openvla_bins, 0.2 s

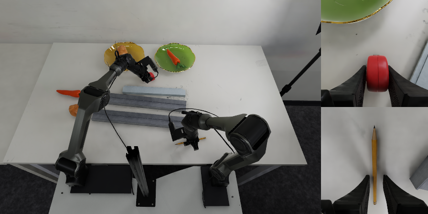R 148 158 932, 15 47 87, -23 -84 50, 23. L -65 -172 1108, 47 23 85, 46 76 -46, 30. Camera 889, 2 -52 -85

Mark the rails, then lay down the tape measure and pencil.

128 129 128 128 128 128 61 152 133 107 135 134 147 0
